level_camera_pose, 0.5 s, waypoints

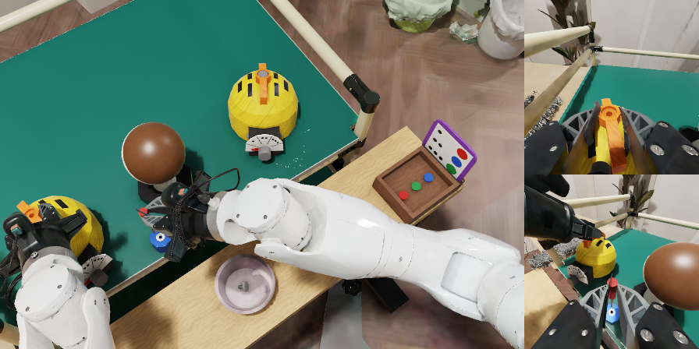R -192 813 320, -81 54 23, 28 0 96, 14. L -378 821 316, -48 51 71, 80 -7 59, 31. Camera 964, 0 90 43, 100 0 0
R452703330419554523528500596014 L406705329452551571580493559031

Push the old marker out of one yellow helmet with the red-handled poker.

R452703330419554524528500596000 L402713332451552570580495560000
